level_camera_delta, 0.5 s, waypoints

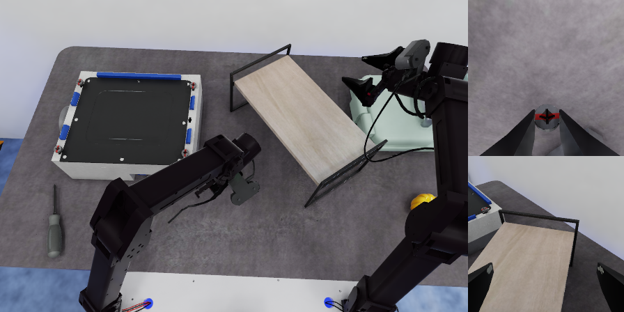R 298 554 513, -70 35 62, 67 3 74, 88. L -27 810 336, -10 98 20, -79 5 -61, 19. Camera 861, 1 89 45, 100 -1 0

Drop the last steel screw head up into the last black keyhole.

R500500500500500500500 L478408589459442434481
